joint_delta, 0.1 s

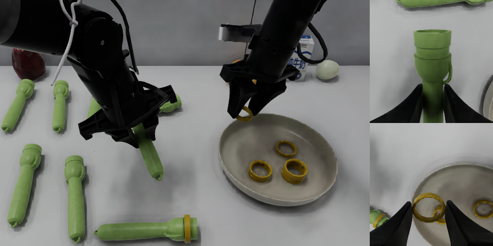R joints 21 124 -100 15 72 -10, 393 -116 107, -8 25 -97, 41 -88 -26, 38. L joints -36 112 -74 2 38 -58, 351 56 79, 24 -18 -95, 33 -91 25, 21. Camera 10 -10 429, 73 -1 -68, 0 -100 1

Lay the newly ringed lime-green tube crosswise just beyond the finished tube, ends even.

R485498494558508493487 L515474530448436683484
